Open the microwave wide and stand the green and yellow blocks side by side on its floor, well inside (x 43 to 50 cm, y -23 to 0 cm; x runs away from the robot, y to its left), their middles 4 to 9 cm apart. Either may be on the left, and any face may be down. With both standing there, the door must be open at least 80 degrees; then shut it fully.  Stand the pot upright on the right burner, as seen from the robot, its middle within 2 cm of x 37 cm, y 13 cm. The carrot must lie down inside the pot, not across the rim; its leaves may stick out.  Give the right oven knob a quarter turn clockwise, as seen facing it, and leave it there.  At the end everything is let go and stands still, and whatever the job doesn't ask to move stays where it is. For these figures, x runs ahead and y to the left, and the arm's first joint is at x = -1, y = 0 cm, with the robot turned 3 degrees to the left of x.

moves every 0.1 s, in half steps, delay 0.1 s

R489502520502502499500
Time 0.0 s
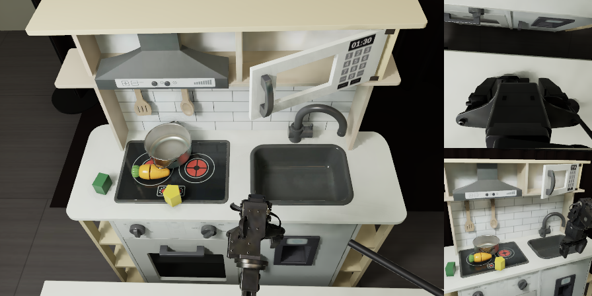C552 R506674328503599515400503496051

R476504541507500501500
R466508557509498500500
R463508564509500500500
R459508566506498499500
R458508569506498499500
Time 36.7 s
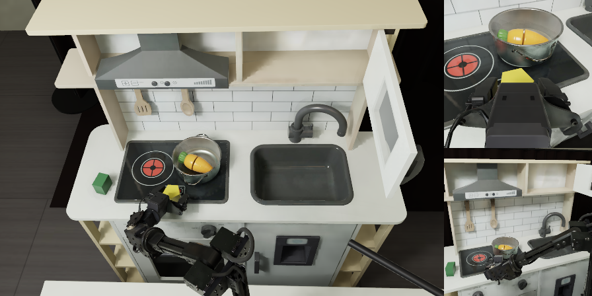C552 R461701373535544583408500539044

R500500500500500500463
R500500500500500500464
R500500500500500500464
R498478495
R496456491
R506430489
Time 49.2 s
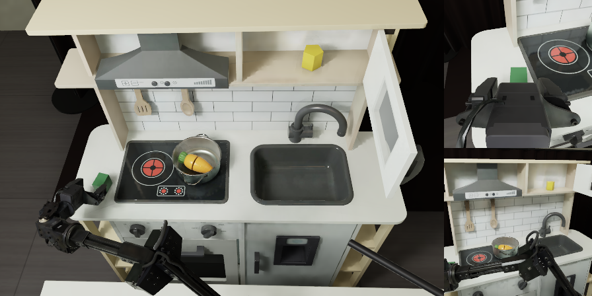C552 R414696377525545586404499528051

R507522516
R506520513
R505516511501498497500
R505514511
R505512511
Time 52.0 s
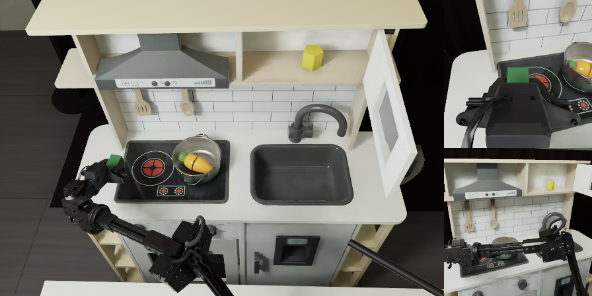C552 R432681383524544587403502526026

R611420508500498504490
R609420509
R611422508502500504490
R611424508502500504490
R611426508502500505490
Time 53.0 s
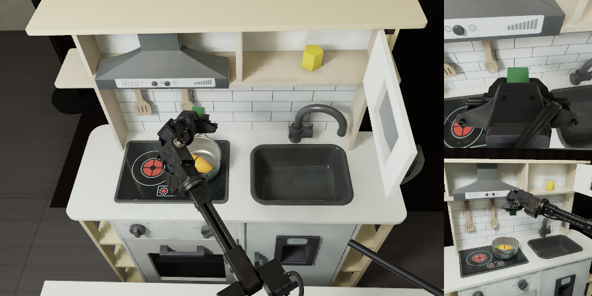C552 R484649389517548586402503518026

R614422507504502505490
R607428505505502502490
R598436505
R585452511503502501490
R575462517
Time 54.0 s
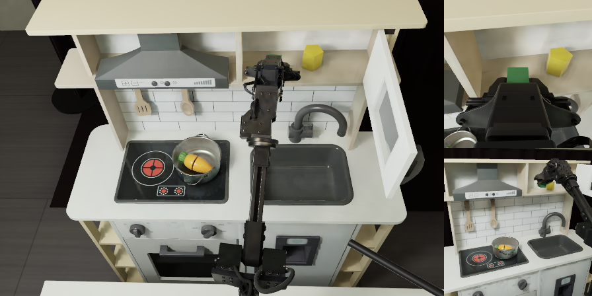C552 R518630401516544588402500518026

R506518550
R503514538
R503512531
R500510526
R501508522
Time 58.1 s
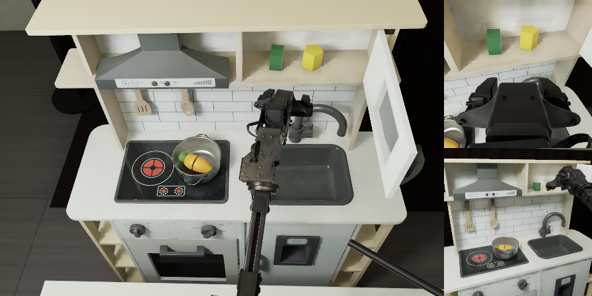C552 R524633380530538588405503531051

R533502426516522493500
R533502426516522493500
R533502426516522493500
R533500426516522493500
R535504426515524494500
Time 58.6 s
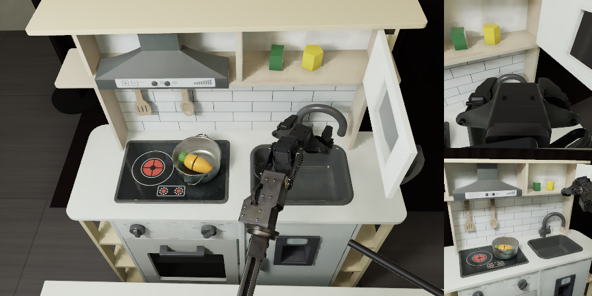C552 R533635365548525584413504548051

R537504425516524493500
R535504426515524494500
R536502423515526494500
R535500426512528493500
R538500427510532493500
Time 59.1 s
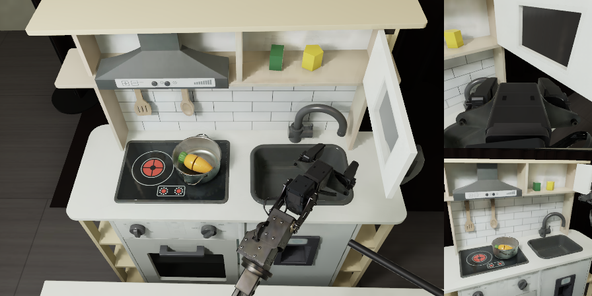C552 R542637348565513575424500565051

R538498428508534492500
R538498428506536493500
R537496429506534493500
R534496433504532494500
R535496430504528494500
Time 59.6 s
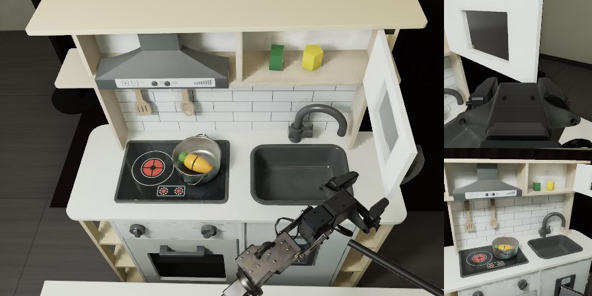C552 R553637330584506553447500585051

R532498429504520494500
R536498427505518496500
R540498428502518495500
R544500457503510497500
R544504490502500499500
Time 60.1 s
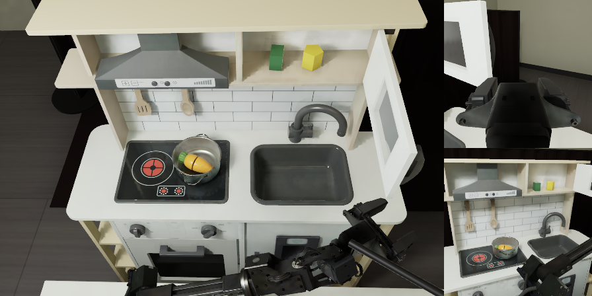C552 R559635318589498545455501589051

R535506515501490502500
R529502520500488500500
R520498520501488497500
R517498519502490499500
R514498516500492500500
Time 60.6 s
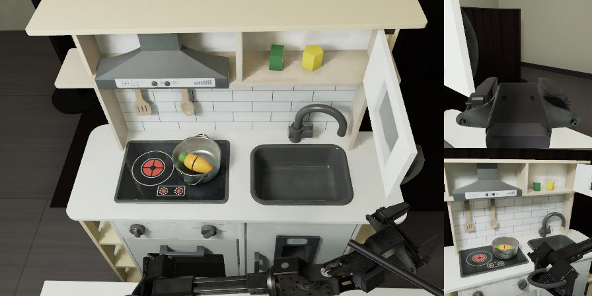C552 R567638319588499548452499588051

R512496517499492498500
R509494516501490497500
R509496516501490497500
R509496516499492498500
R509496516499492498500
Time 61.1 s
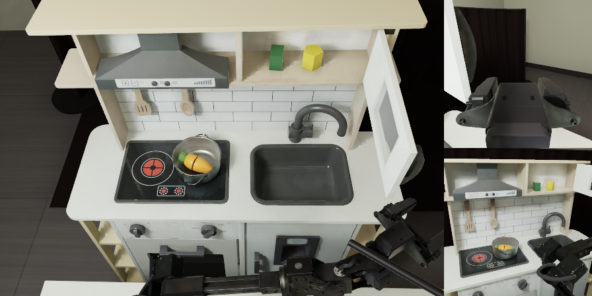C552 R571638321585499552448499585051

R504496514499494498500
R500496509
R497494508
R496494506
R496494506
R496494506
R496494506
R496494506
R496494506
R496494506
R496494506
R496494506
R496494506
R479494522501494497500
R463494536501490497500
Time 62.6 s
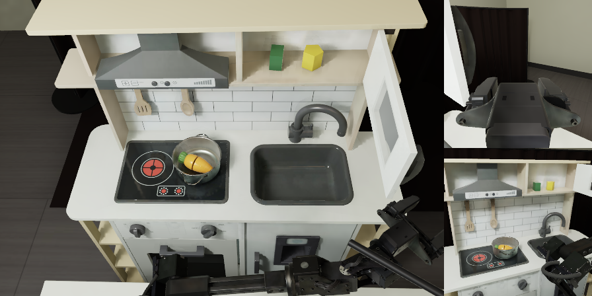C552 R572638322584499554446499584051

R439494540499482498500
R422494532499476498500
R416490528500476496500
R416492533501474497500
R418492536500474496500
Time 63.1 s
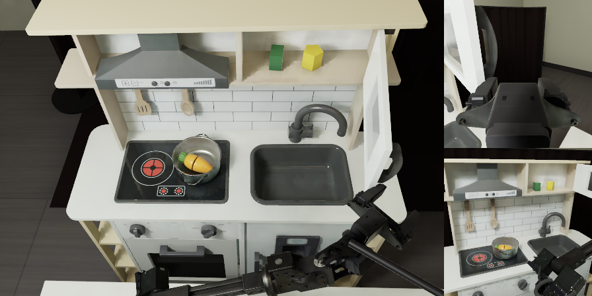C552 R559638329577500564436499577051

R417494541500474496500
R419494544501474497500
R418494547501472497500
R420492551501470497500
R419494555499468498500
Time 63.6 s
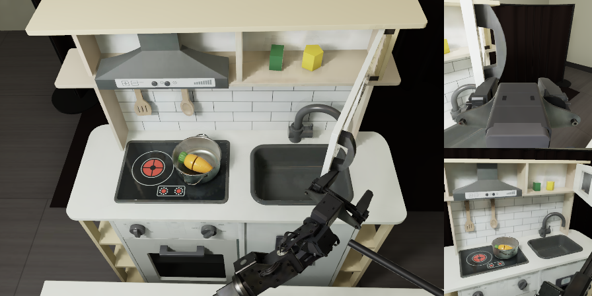C552 R543638338566501575425499566051

R420492561499466498500
R420492566498462496500
R418490573498462496500
R421488574499462498500
R428494580497462499500
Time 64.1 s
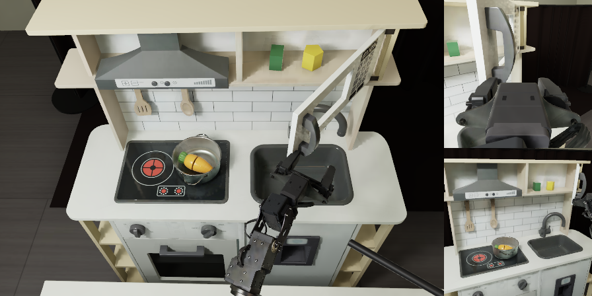C552 R528636351549500587413500549051

R440500577494468501500
R453500573495474502500
R458498573495476502500
R464500573496478502500
R467502574496478502500
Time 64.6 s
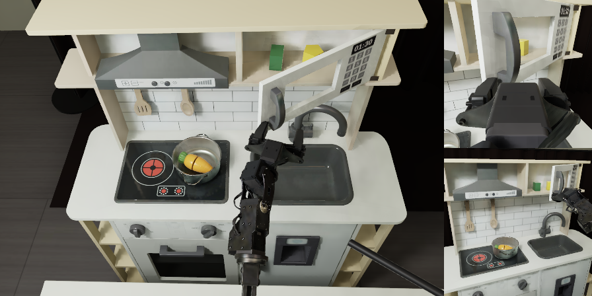C552 R518636367532503595405500532051

R470502576496482502500
R473502577496486502500
R477504576496486500500
R481504572497488499500
R486504563498490501500
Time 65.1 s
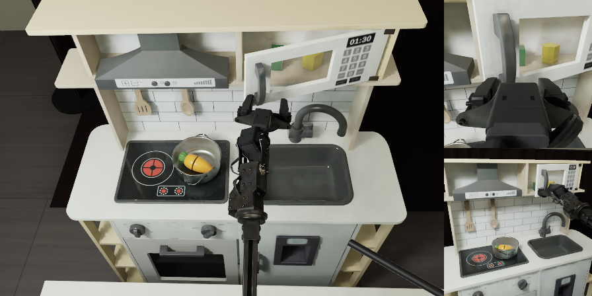C552 R513635384520505598402499520051

R488504553498490501500
R491504543498492501500
R494500536
R496500530499496498500
R496502526
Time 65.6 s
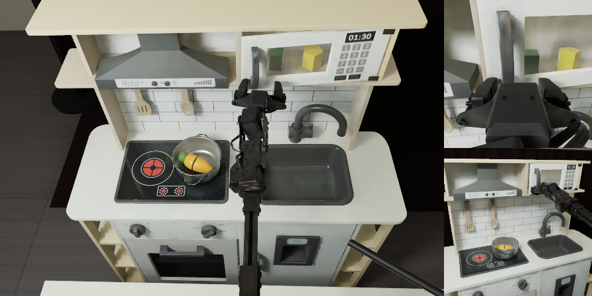C552 R511636395514506599401499514051

R498500521
R497500519500496500500
R496498517
R501498517
R501498517
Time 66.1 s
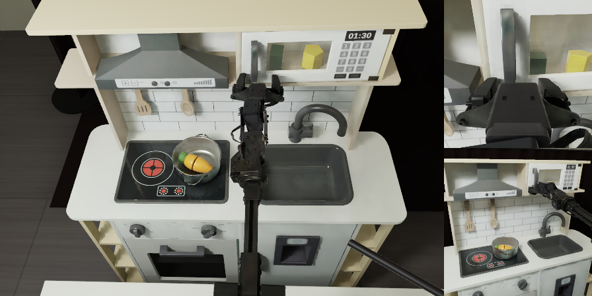C552 R511636400511506599401500511051

R500498515
R500498509
R499498507
R499496507
R501496506
R501498506
R499498507
R499498507
R501498506
R501498506
R499498507
R499498507
R501498506
R501498506
R499498507
R497496484
R497496462
R491492440502498499500
R489492424
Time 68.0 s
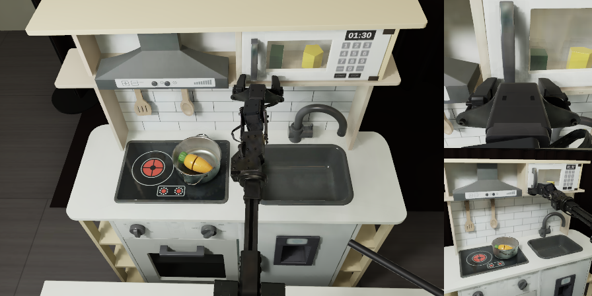C552 R511638399511508599401500511051

R475502432495492498500
R460522450486486497500
R448542466479482496500
R442548473476478495500
R439548476474478496500
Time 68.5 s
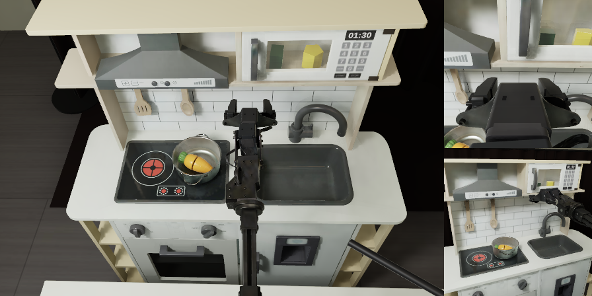C552 R504643388504518598400503504051

R442548477474478496500
R442550477474478496500
R442552477474478496500
R442552477474478496500
R441550476474478496500
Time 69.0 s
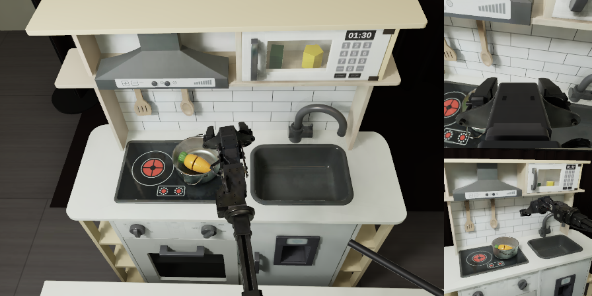C552 R491658383489542590401505486051

R440554478474478496500
R440556478474476496500
R441554476475478498500
R441550476478478499500
R440548467484482509500
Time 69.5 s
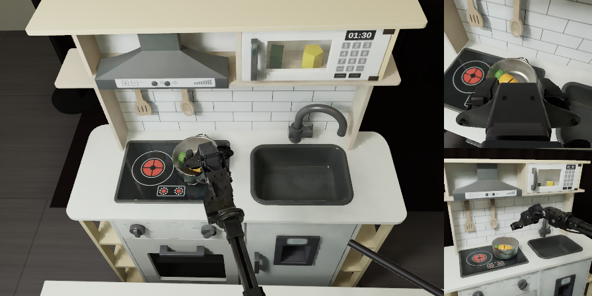C552 R479669378477558578405503470051

R439544461490484517500
R448540457500490526500
R460534459506498534500
R474528457510504537500
R482522458512506538500
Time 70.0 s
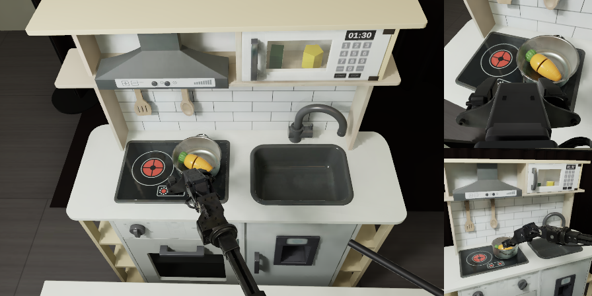C552 R469682370462552576408483466051

R480520459514502537500
R476518460516500537500
R468522462512500538500
R460526459507500541500
R470542456500506535500
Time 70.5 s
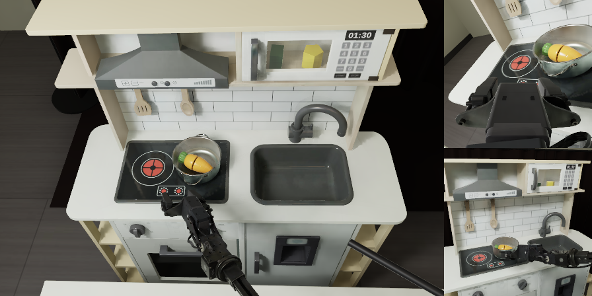C552 R463687362452526584417455467051

R481558456495512528500
R499568463494518511500
R512572467491522500500
R527568471494526487500
R533560475497526477500
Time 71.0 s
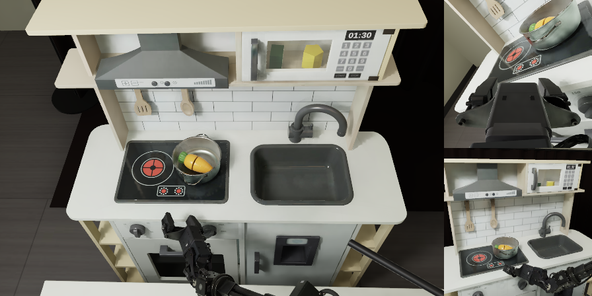C552 R465698355467520592420442484051

R533546481501524473500
R534536487507522471500
R530534493510522474500
R527534497512524477500
R520542496509522492500
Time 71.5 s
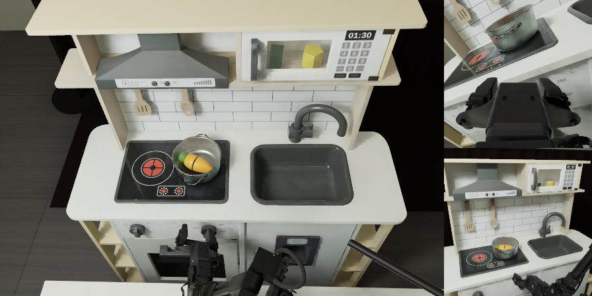C552 R475707353494517598409458502051

R514550496506518504500
R507548497503512507500
R505542496502508505500
R501532497503504507500
R499526498502502505500
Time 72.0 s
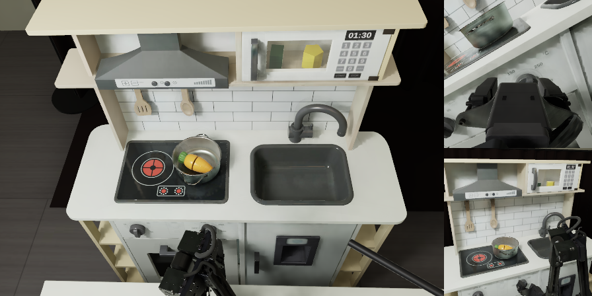C552 R479717352506512599413451511051

R499522498502502505500
R499518498501502506500
R497512499
R497508499502502504500
R499512498501502506500
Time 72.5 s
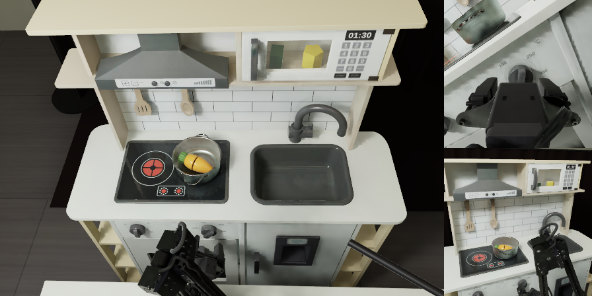C552 R479721352507511599416447512051

R499516498501502508500
R500516500502502505500
R497510499
R497504499
hold
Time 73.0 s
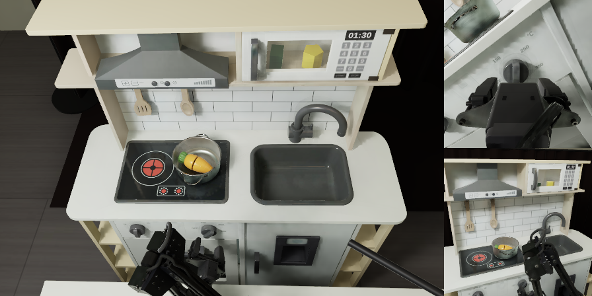C552 R479724352508511599418444513051

hold
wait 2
R499500507501502502475
R500502515498502501475
R501502517498500501486
R504500518
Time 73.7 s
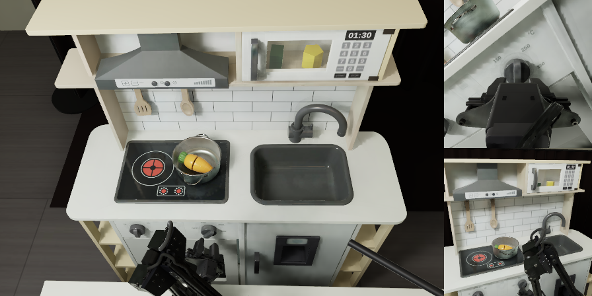C552 R479724353508511599420442513028

R505500515
R503500516
R503502516
R503502516
R503500512
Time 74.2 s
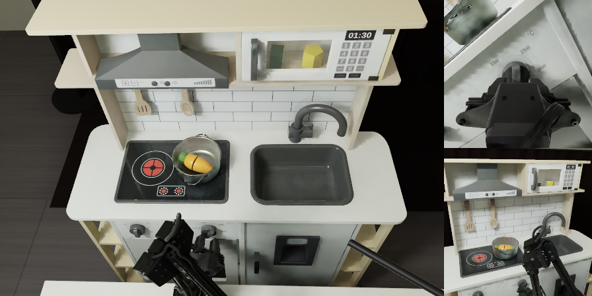C552 R479725356508512599420441513027

R502498505
hold
hold
hold
R499500503499500498494
R499500503500500500494
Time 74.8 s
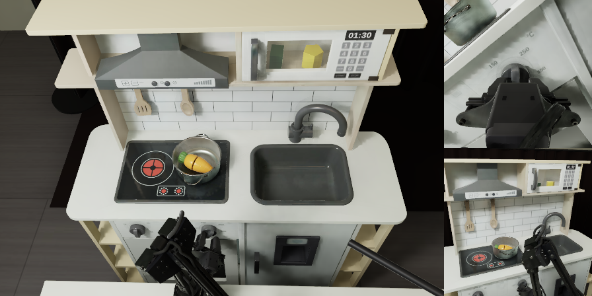C552 R480725357509512599420442514025

R500500500500500500487
R500500500500500500488
R500500500500500500490
R502502499500500500493
R503502501500502500494
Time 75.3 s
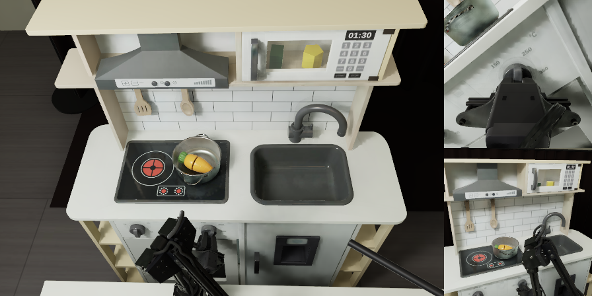C552 R479725357508511599420442513011

R502502499497502499495
R502500499498500501495
R500500500502502525504
R502500499505506550500
R504502500506510578500
R503502501508510597500
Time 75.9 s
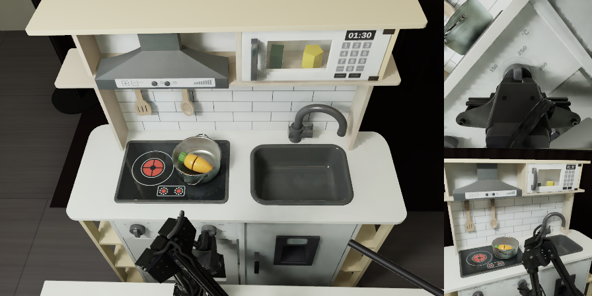C552 R479724357508510599437423513011

R502502499507512602500
R502502499507512600500
R503502501507512602500
R503502501507512602500
R502504499506510583500
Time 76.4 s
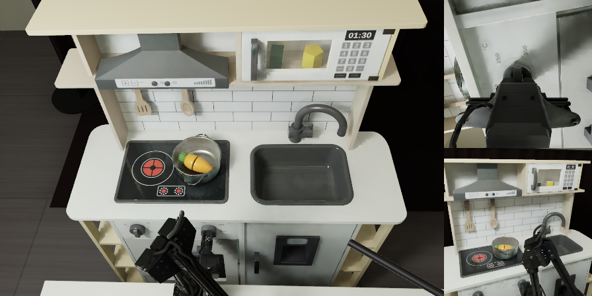C552 R478724358507509599526404507011

R502504499503508566500
R502504499500504535500
R502506499498502510500
R502506499
R502506499
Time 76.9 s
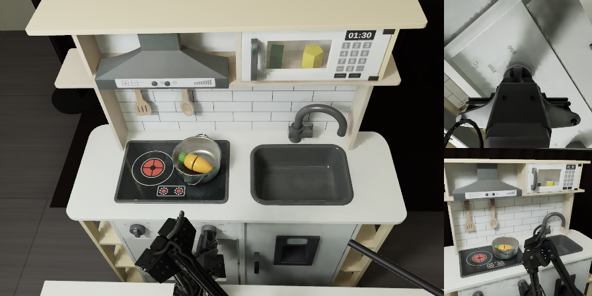C552 R478723358507509599559420503011

R501506502
R502506499
R502504499
R503506501
R502506499
R502504499
R503506501
R502506499
R502504499
R503504492496502502527
R502504484496502502527
R501500471499502503518
R497496462
R495498474
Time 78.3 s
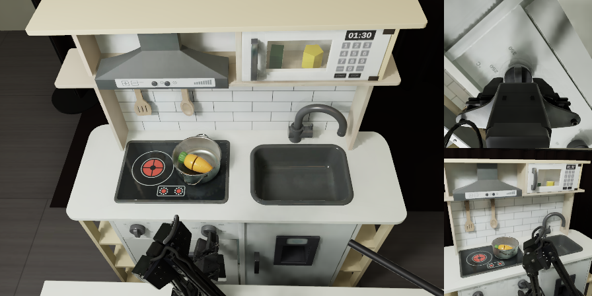C552 R479723355510509599561421501036

R495496478
R501492478
R500492476
R497492479
R500496485
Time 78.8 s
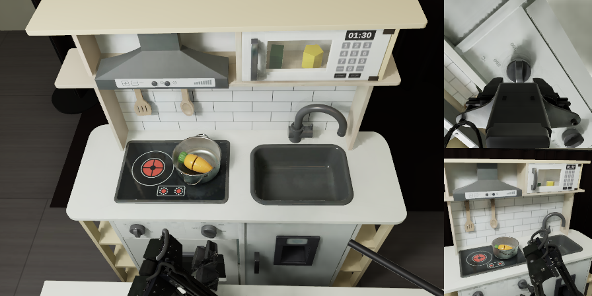C552 R478722349510509599560420502036

R499492483
R501486478
R501490482
R499496492
hold
